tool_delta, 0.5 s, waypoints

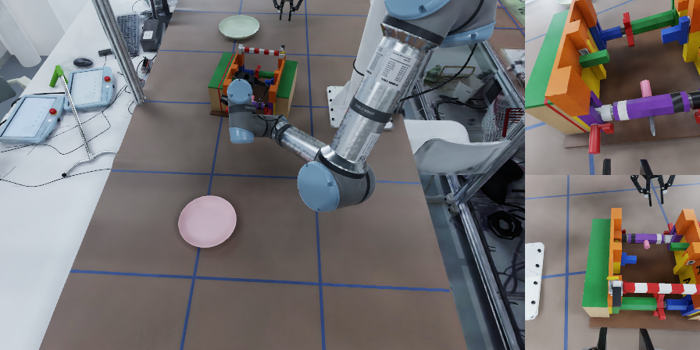R 94 734 1337, -10 85 -51, -98 1 21, 35. L -102 899 968, -10 78 61, 94 28 -20, 31. Camera 1026, 0 82 58, 100 0 0

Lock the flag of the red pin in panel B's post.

R500500500500500500499 L520613489496499497501
